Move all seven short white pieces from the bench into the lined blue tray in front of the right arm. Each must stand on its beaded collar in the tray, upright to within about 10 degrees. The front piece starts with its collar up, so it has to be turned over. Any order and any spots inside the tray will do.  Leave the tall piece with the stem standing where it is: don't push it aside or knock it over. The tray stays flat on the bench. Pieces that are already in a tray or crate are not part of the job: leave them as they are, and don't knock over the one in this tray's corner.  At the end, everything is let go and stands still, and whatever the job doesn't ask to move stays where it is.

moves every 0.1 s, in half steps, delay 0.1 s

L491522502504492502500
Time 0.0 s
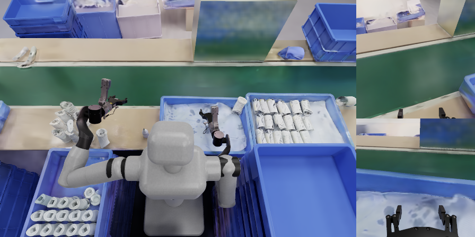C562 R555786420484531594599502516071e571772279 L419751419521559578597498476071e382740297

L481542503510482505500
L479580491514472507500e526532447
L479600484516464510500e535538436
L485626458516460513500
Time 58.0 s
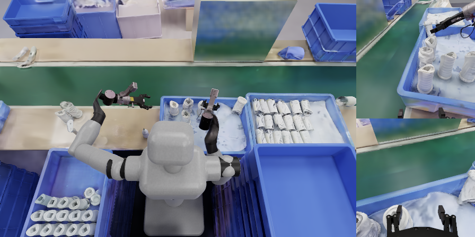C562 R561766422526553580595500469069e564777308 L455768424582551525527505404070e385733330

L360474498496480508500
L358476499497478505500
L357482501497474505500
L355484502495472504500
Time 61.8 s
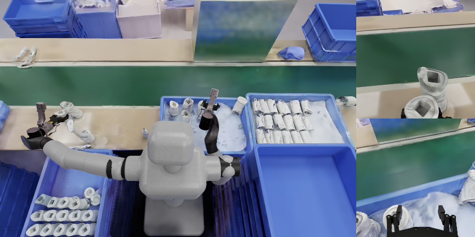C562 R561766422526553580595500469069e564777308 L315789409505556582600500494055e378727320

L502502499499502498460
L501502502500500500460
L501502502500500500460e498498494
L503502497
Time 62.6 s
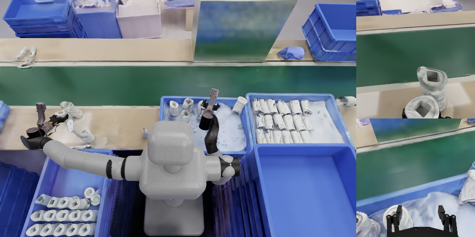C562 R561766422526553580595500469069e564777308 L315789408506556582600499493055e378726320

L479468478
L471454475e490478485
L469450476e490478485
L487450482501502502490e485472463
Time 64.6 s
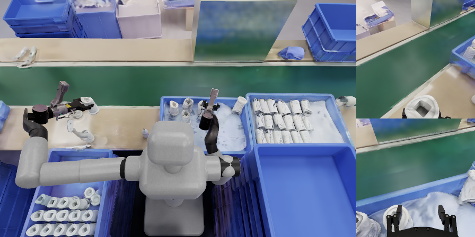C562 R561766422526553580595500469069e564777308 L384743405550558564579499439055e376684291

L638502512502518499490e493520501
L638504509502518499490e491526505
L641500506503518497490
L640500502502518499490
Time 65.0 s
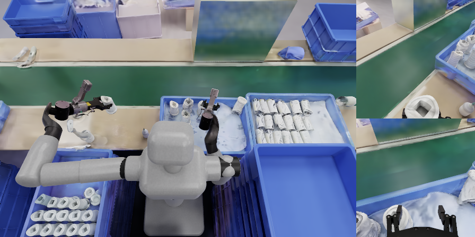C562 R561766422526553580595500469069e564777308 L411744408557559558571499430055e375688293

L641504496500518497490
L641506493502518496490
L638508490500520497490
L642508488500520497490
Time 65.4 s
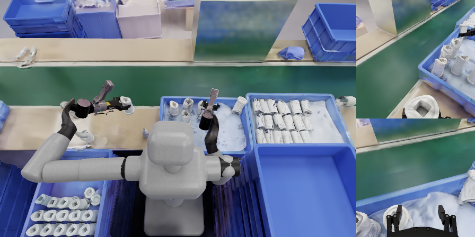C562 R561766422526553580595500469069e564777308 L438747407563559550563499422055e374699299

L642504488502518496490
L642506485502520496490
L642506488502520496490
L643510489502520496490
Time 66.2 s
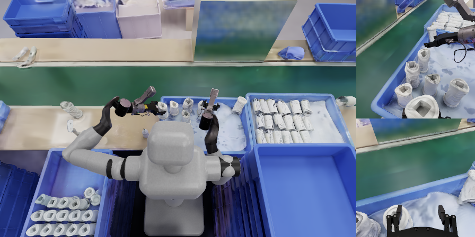C562 R561766422526553580595500469069e564777308 L488757404574558534542500409055e384735326

L558568498499516496490
L537586500499512498490
L526598497499508498490
L512590495
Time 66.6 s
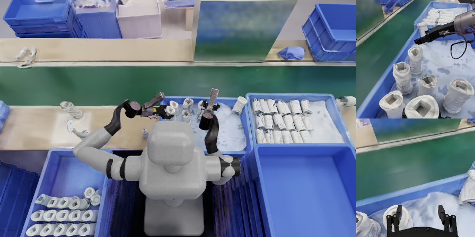C562 R561766422526553580595500469069e564777308 L497773405577557528534501406055e390742330

L505576493
L503550497
L503534497
L503514497499502498517
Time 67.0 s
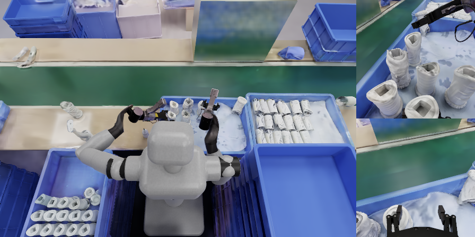C562 R561766422526553580595500469069e564777308 L497784404577557527533500406055e391745329

L503504497499500498517
L500502497497500500515
hold
hold
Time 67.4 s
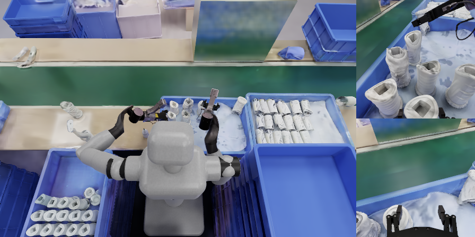C562 R561766422526553580595500469069e564777308 L497785404578557527533500406070e391745329

hold
hold
hold
hold
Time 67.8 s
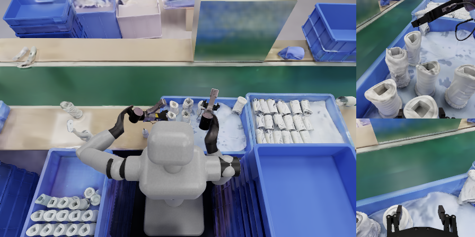C562 R561766422526553580595500469069e564777308 L497785404578557527533499406070e390744329

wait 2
L488482495
L474464491
L465454493
L466456494
L453458500503498500500
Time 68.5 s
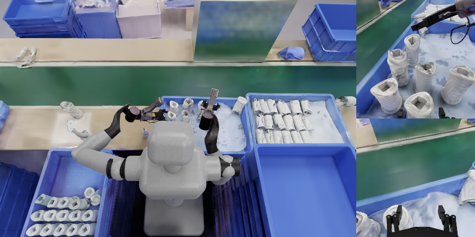C562 R561766422526553580595500469069e564777308 L493779402578557526533498406070e387741327

L440458506502494499500
L411452512500490500500
L394446514498488501500
L377442522498486501500
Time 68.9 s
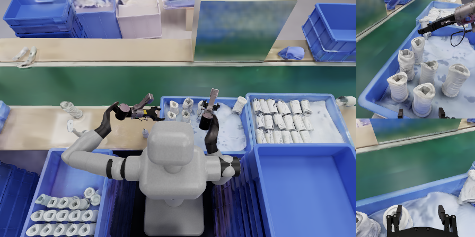C562 R561766422526553580595500469069e564777308 L476768403577556530538497408070e380730319

L375442522499486498500
L370446526500484500500
L369450524498484501500
L367454523497482500500
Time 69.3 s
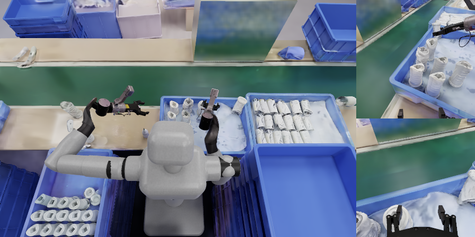C562 R561766422526553580595500469069e564777308 L454757407575556535545495411070e374718311

L366456524499480498500
L363464524497478500500
L363468524497476500500
L362474522499472498500
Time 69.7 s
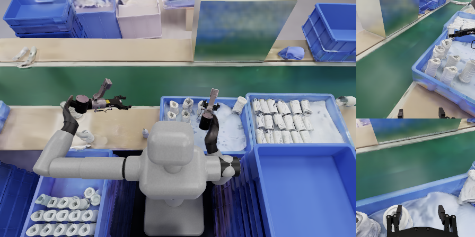C562 R561766422526553580595500469069e564777308 L425748412570555545558492419070e373706303

L361478521499472498500
L359488519497470500500
L361490521496468498500
L361496518496466498500
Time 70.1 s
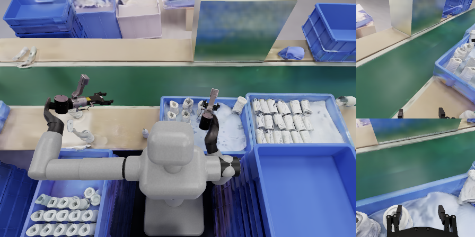C562 R561766422526553580595500469069e564777308 L397744416560555558574489433070e373701300

L361500521497464497500e501492502
L360506516500462497500e500494503
L360512514499460498500
L360520508497458497500
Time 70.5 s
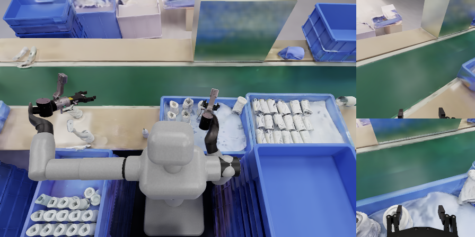C562 R561766422526553580595500469069e564777308 L369745419544554572588487455070e373700300

L362520507500456494500
L369536493503450495500
L378548483505446496500
L404572458502448499500
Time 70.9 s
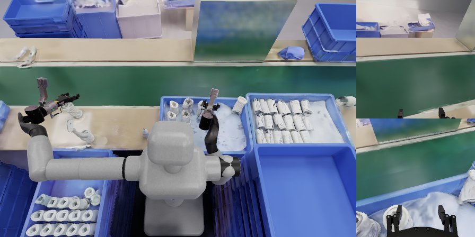C562 R561766422526553580595500469069e564777308 L345748420522549584597484484070e373699300

L432582450504450499500
L454600442503452500500
L468604446504454499500
L480598470503466497500
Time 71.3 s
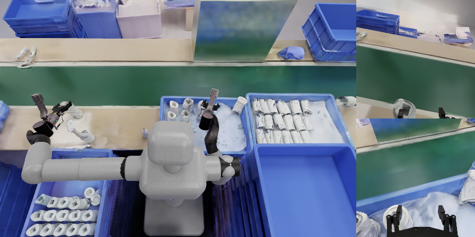C562 R561766422526553580595500469069e564777308 L330763412489544589596483520070e374693297

L485588494502476499500
L490568516503486500500
L492554525502492499500
L496526519
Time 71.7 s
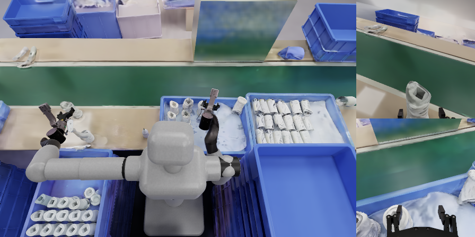C562 R561766422526553580595500469069e564777308 L326780412475542587592482535070e373700300

L499506508
L498496501
hold
hold
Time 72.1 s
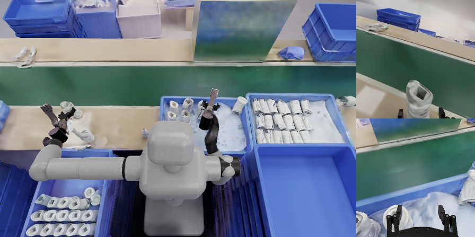C562 R561766422526553580595500469069e564777308 L326781413475542587591481536070e373705302

L498514523
L495530541
L497540547
L495538541
L495524528
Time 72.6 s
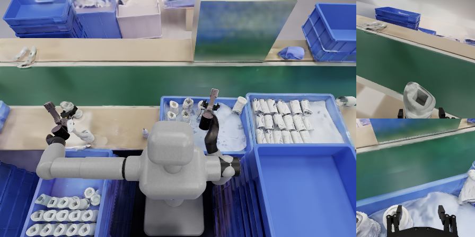C562 R561766422526553580595500469069e564777308 L325787419475542587592482536070e373712305

L497510518
L498500510500500500460
L501500504500500500460
L501500502500500500460
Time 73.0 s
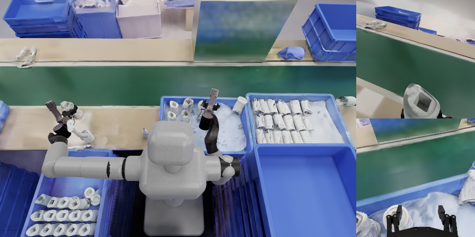C562 R561766422526553580595500469069e564777308 L325789422474542587592482536059e374717307

L501500502502500499460
L501500502502500499460
L501500502500500500460
hold
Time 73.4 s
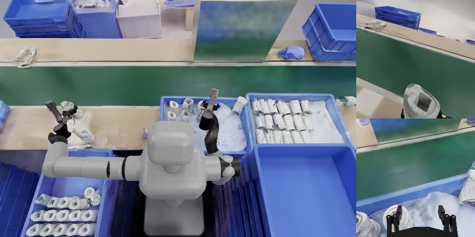C562 R561766422526553580595500469069e564777308 L325789422475542587591481536058e374717307

hold
L506476498500510500490
L509454495498518501490
L516424497500526503490
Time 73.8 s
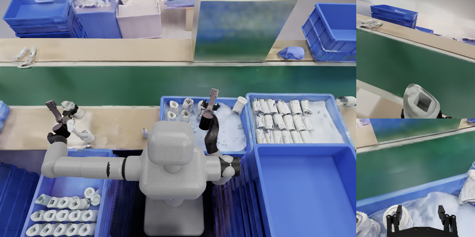C562 R561766422526553580595500469069e564777308 L326787422479543588593481531058e374716307

L529410504503534503490
L545390504503542503490
L552378500501548502490
L565374500501548502490
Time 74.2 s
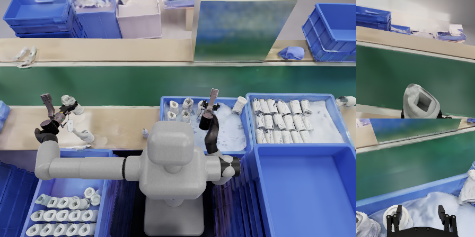C562 R561766422526553580595500469069e564777308 L337767422509544589598482499058e373707303

L574384498501546502490
L597400500502548499490
L609412505503546497490
L619430502503544497490
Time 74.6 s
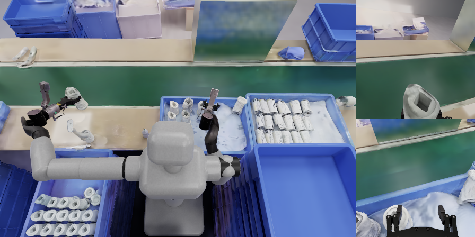C562 R561766422526553580595500469069e564777308 L353750421535545582594482470058e373704302

L630442495503542497490
L632462480502538499490
L633474469502534499490
L629492454500530500490
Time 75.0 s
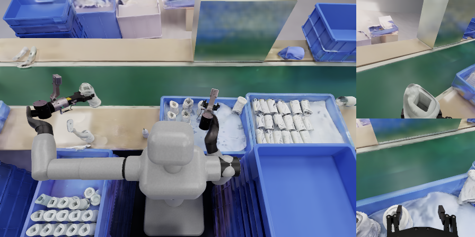C562 R561766422526553580595500469069e564777308 L383740418560543568579481442058e373702300

L628506447498528501490
L628514447497526503490
L631514450498524501490e507458484
L633512453500524500490e505468490
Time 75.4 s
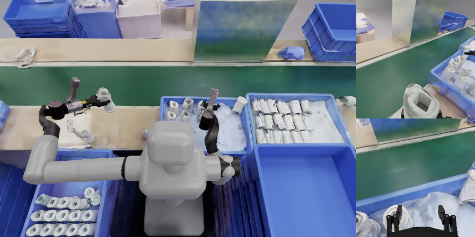C562 R561766422526553580595500469069e564777308 L406741409570543557569481430058e373696296

L632516454500524500490
L633514459500524500490
L634512460500524500490
L638510462500524497490
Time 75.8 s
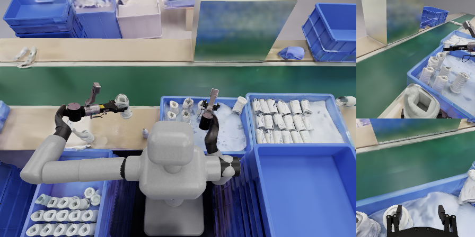C562 R561766422526553580595500469069e564777308 L435744400579544543555482419058e374695297

L638512462500524497490
L637514463502524499490
L637514463503524497490
L637520463502524496490
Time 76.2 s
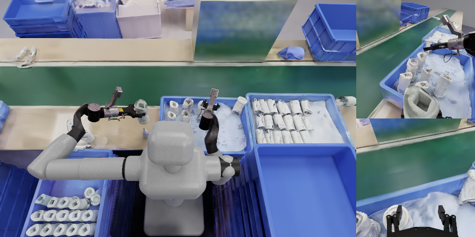C562 R561766422526553580595500469069e564777308 L462748393585544530541482411058e373706303

L635524462502522496490
L628532463502520496490
L622544462499518496490e535610557
L604564465497514497490e539600543
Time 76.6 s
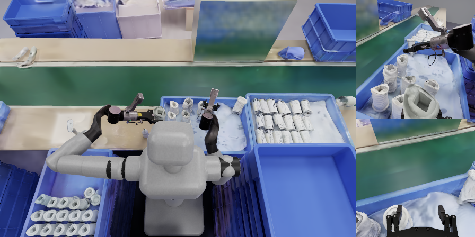C562 R561766422526553580595500469069e564777308 L487756387588543519529483406058e377724313

L589578466497510497490
L557588475496506498490
L537586482
L515582493
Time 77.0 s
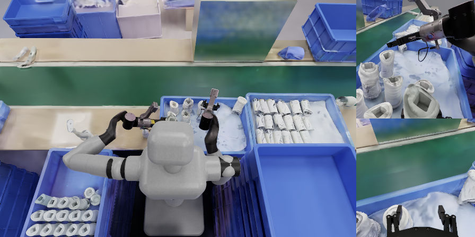C562 R561766422526553580595500469069e564777308 L499770383590542515524482405058e382737318

L506576495
L500556497
L502538496
L502516499500500500514
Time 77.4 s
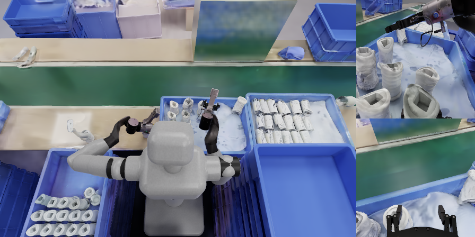C562 R561766422526553580595500469070e564777308 L500783382590542515524481405058e385742318

L502506499500500500513
L502502499500500500511
hold
hold
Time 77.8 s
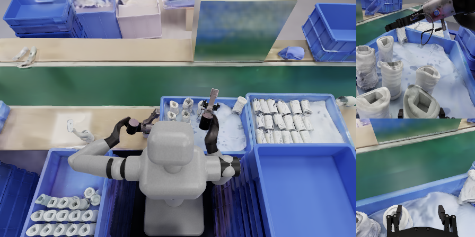C562 R561766422526553580595500469070e564777308 L500784382590542515524481405070e385742318

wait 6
L485486497
L469472497
L448450500
L436436499
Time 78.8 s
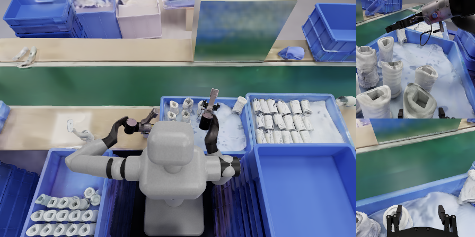C562 R561766422526553580595500469070e564777308 L496781381590542514524481405070e383738316

L433428499
L439428499
L455442499
L467456501
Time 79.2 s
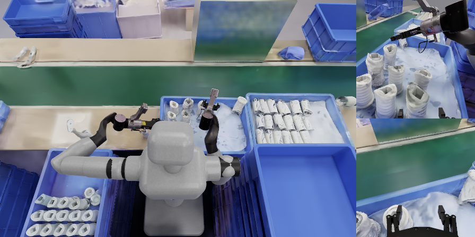C562 R561766422526553580595500469070e564777308 L484766381590542514524481405070e376725311

L484478500
L494490502
hold
hold
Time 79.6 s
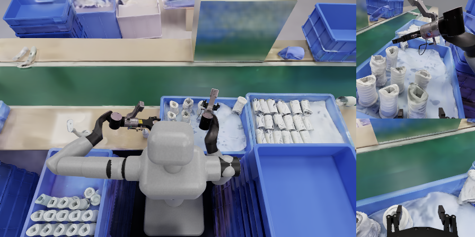C562 R561766422526553580595500469070e564777308 L482764381590542515524481405070e375721309

hold
hold
hold
hold
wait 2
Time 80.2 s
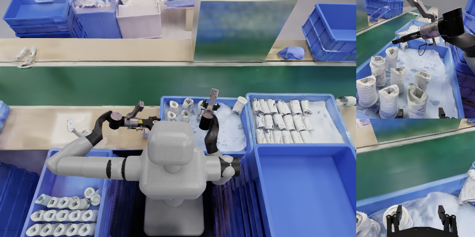C562 R561766422526553580595500469070e564777308 L482763381590542515524481405070e375721309

hold
hold
hold
hold
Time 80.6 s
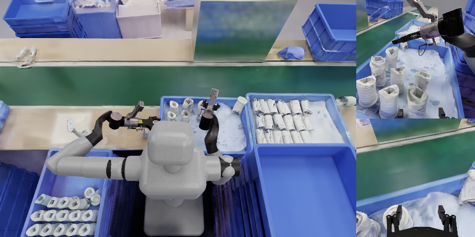C562 R561766422526553580595500469070e564777308 L482763381590542515524481405070e375721309

hold
hold
hold
hold
